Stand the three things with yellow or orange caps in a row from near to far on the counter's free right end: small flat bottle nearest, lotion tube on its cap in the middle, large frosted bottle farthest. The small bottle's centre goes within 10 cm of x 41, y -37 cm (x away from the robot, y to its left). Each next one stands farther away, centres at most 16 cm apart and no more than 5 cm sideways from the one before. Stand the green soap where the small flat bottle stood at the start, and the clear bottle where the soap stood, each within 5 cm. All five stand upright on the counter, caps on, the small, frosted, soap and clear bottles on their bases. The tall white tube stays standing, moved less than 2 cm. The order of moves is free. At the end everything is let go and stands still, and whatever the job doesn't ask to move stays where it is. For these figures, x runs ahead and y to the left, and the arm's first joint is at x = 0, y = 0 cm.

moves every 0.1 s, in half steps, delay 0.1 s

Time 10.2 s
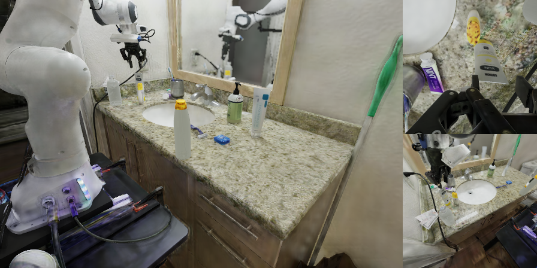C526 R412549551500599517401498514050e424463421

R508488516501496496500
R508490510499496496500
R508492508499496496500
R506494508499496496500
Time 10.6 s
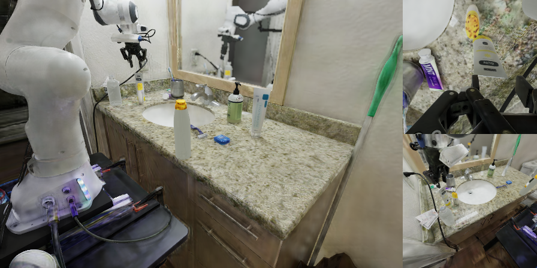C526 R412548552501598518401498514050e424464422

R506494508499496496500
R506494508499496496500
R506494508499496496500
R506494508499496496500
R507494506
R505496503
R506498501
hold
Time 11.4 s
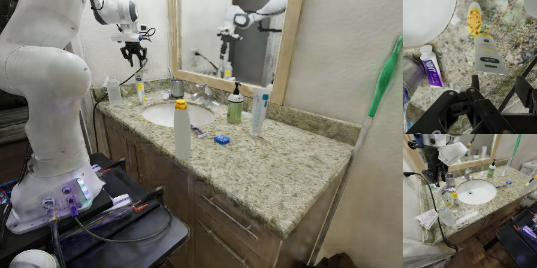C526 R413547553502598517401500513050e424464423

hold
hold
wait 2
R498500500498520501494
R500502500497538503494
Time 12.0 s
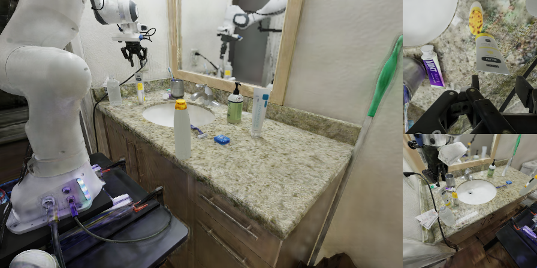C526 R413547553502599517401500513049e423465423

R497502503497564505500
R494502507496582509500
R493504511495596511500
R493504513495606511500
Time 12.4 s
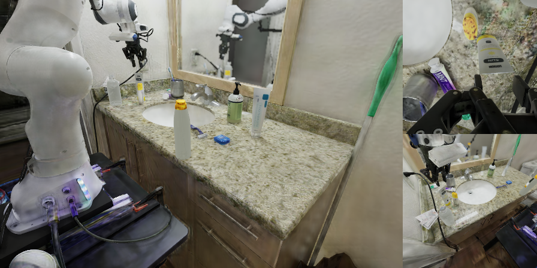C526 R414547553505599513411499546044e421466425

R492506515495614513500
R490506514494620515500
R488506516496620517500
R488506516496620517500
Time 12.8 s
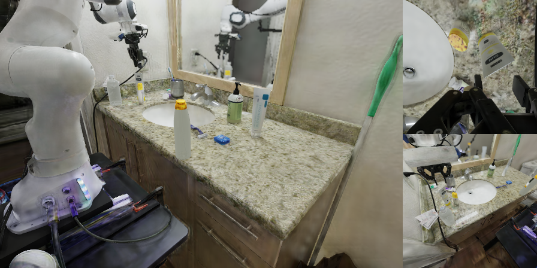C526 R414548553508599507449498586044e418470429

R488506516496614517500
R488506516496608517500
R488506516496594517500
R488506516496584516500
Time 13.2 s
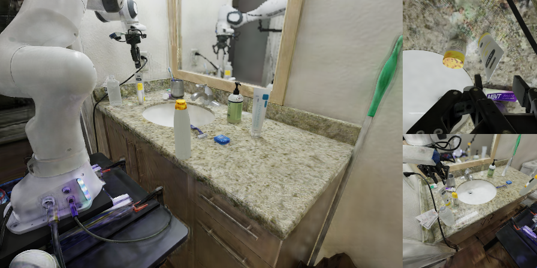C526 R414548555505600501505499600044e416475434

R488504514499558512500
R489504512500538510500
R488502507500522510500
R489502503500514510500
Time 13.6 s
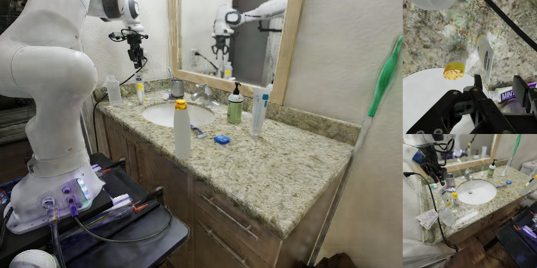C526 R414549556504600500521499598044e415478436

R491500504500512508500
R491502502500510508500
R491502502500510508500
R491502502500510508500
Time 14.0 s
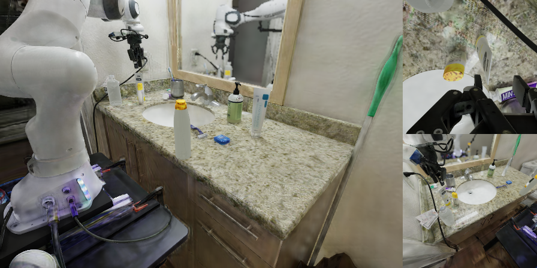C526 R414548556504600500521499598044e415479436

R491502502500510508500
R491502502500510508500
R490502500500508508500
R490504500500508508500
R494502500500508506500
R494502500500506506500
R496502501500506506500
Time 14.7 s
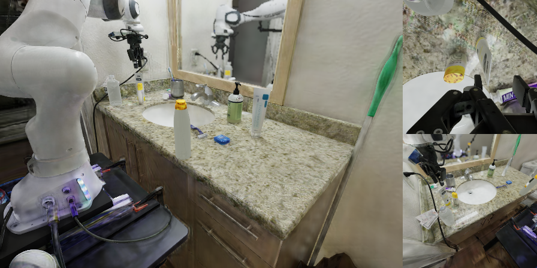C526 R413549556502600500523500597044e415479436

R496502501500506506500
R496502501500506506500
R496502501500506506500
R496502501500506506500
R496502501501506504500
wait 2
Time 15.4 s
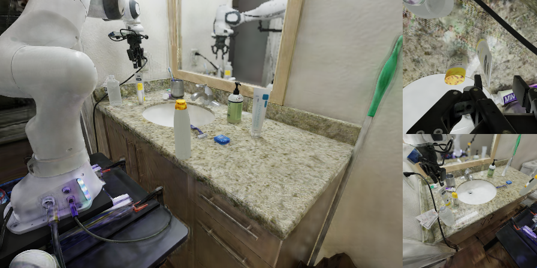C526 R413549556501600500525500597044e415479436

hold
R499520498
R499536496
R500556494
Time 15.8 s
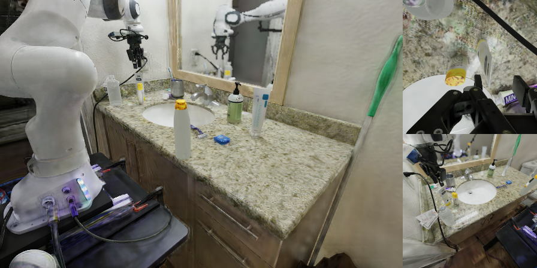C526 R412550556501600500525500597044e415479436

R502570490
R502576490
R503576488
R502568490
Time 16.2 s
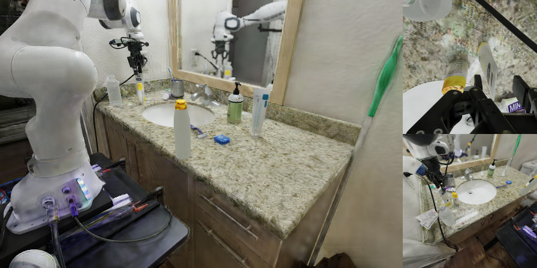C526 R412560556501600499525500597044e416480436

R502562490
R502546490
R502536492
R502520492
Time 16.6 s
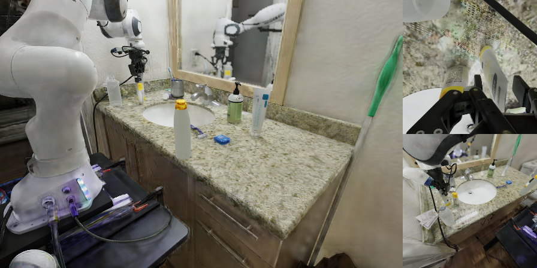C526 R412569555500600499526501597044e416481437

R501510494
R501504494
R501502494
R501502494
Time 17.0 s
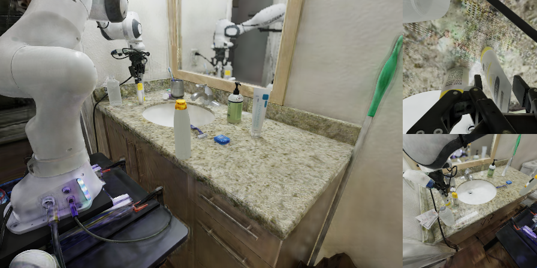C526 R412570555500600499526501597044e416481437

R501502494
R501502494502498500460
R502504492500498500460
R502500492500498500460
R501496494500498500470
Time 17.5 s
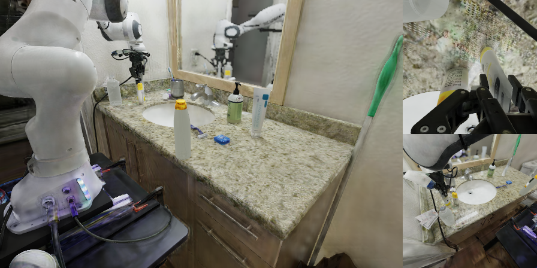C526 R412571555500600500526500597020e416481437

R500496494500498500480
R500496494500498500487
R500496494500498500488
R500496494500498500488
R500496494
R500496494
R500496494
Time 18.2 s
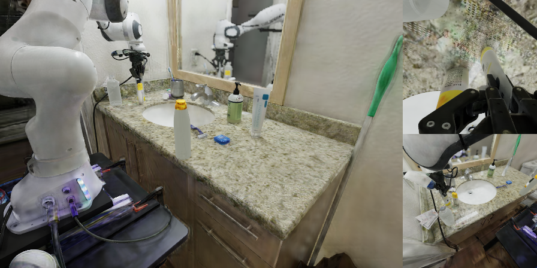C526 R412571555500600500526500597013e416481437

R500496494
R501496496
R500496498
R502496500
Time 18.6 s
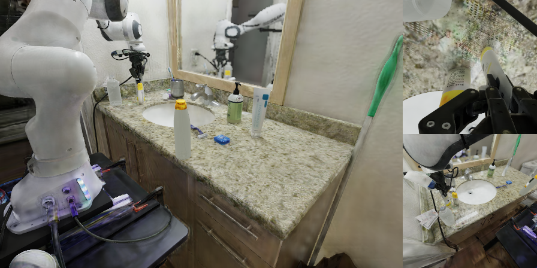C526 R412571554500600499526501597013e417480437

R501496502
R501474502
R503452505
R513422505
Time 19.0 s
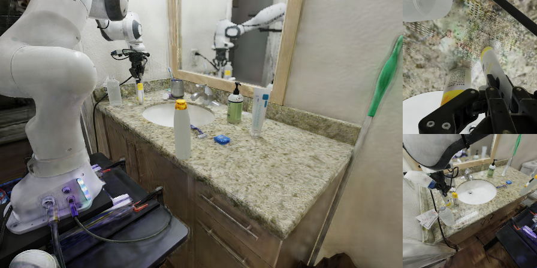C526 R412569554500600500526500597013e417479436

R526402504
R568394499
R606396496
R637418471
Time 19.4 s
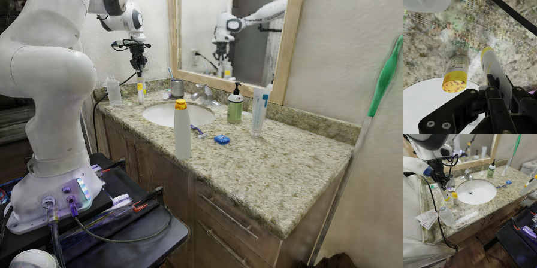C526 R419555554501600501526499596013e419475433

R652442445
R646468413
R634486385497496503490
R618498367
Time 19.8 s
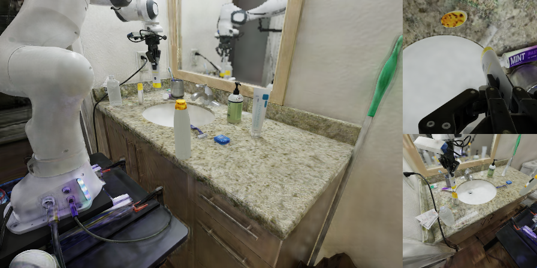C526 R444549545501600500527500596013e426469426

R608502356
R604506347
R601508342
R601508342
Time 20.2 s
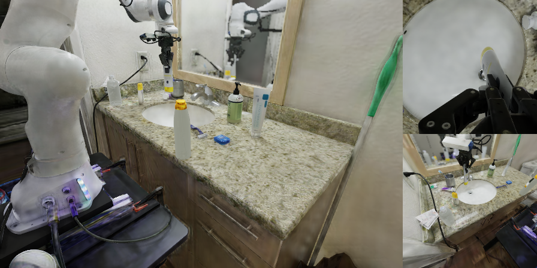C526 R462551525501600499526501597013e429458413

R599506343
R600504348
R599500352
R601496354
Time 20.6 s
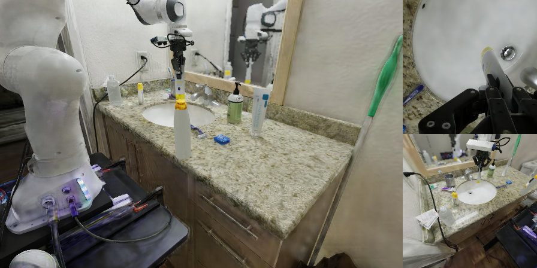C526 R481554498501600498526502597013e429450398

R601494358
R602490363
R604488365
R605484368
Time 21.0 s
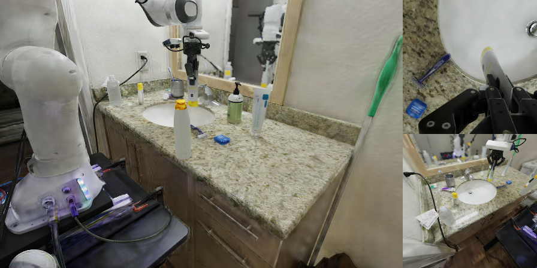C526 R496555478501600498526502596013e428446389

R607480370
R610476373
R612474375
R613470378
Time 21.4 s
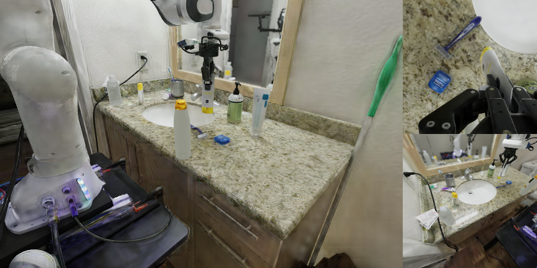C526 R512554455500600498526502596013e428445383

R615468378
R615466378
R617466377
R621466378
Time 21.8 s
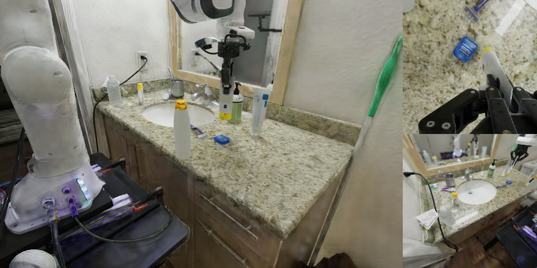C526 R528552433501600499526501596013e429444378

R625468379
R630480378
R633492379
R637512380
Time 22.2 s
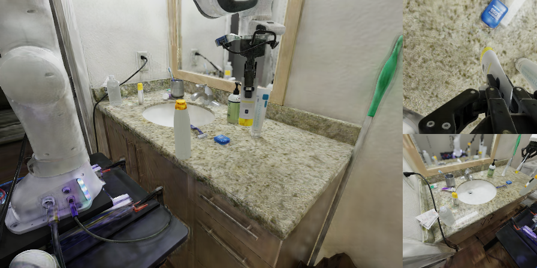C526 R543549411502600501527499596013e434445376

R639526382499496506490
R629544398499496506490
R621558411497496503490
R596570446497496503490
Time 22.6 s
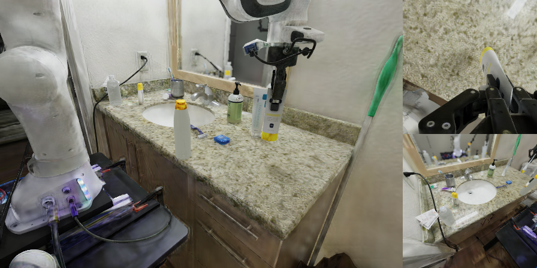C526 R557555392500600501527499596013e444449377

R579576472
R561568495
R550556506500494498490
R545536509500494498490
